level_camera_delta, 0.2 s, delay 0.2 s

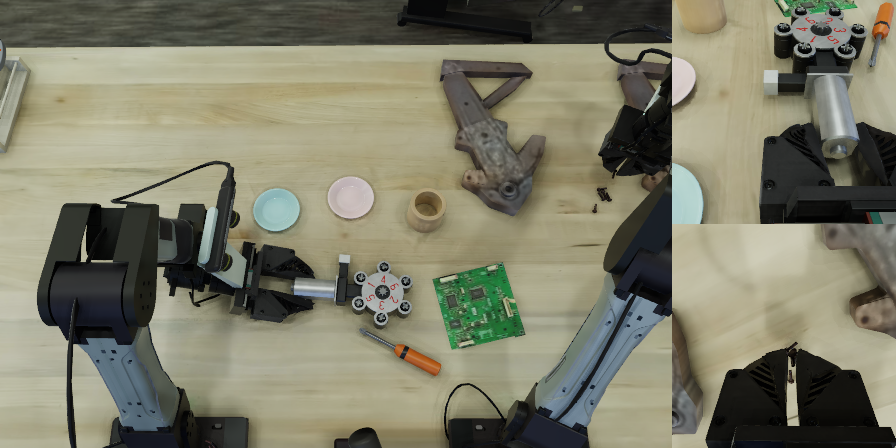R 458 843 440, 5 99 10, 90 -1 -44, 6. L -56 879 244, 95 30 -8, -9 0 -100, 29. Camera 893, -1 93 38, 100 1 0

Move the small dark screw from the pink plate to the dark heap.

R504535504502499499494 L500500500500500500471
